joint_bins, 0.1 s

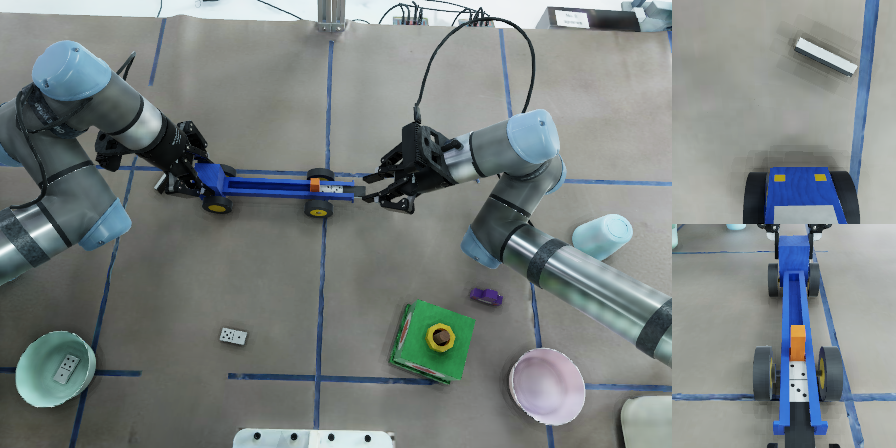R joints 41 -47 46 4 130 2, 545 -88 56, 1 74 -67, 100 -2 0, 37. L joints -46 -122 -76 -129 -131 -157, 549 213 72, -2 -34 -94, 100 -1 -2, 47. Camera 195 -22 807, 35 0 -94, 2 -100 1

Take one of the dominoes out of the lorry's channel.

128 128 127 128 128 128 105 128 128 128 128 128 128 18
